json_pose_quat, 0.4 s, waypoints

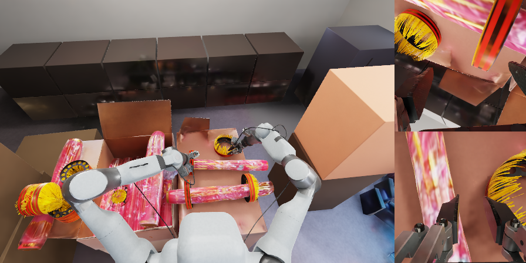R 645 -189 870, 12 52 -85, 98 -20 2, 29. L 559 52 954, 59 -29 -75, -16 87 -46, 78. Camera -52 35 1901, 65 -1 -76, -1 -100 1
{"right": {"position": [0.645, -0.189, 0.870], "rotation": [0.167, -0.744, -0.609, -0.220], "gripper": 0.029}, "left": {"position": [0.559, 0.052, 0.954], "rotation": [0.287, -0.148, 0.924, -0.204], "gripper": 0.078}}

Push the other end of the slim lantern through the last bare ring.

{"right": {"position": [0.669, -0.186, 0.872], "rotation": [0.172, -0.761, -0.582, -0.229], "gripper": 0.028}, "left": {"position": [0.554, 0.003, 0.940], "rotation": [0.216, -0.345, 0.881, -0.240]}}
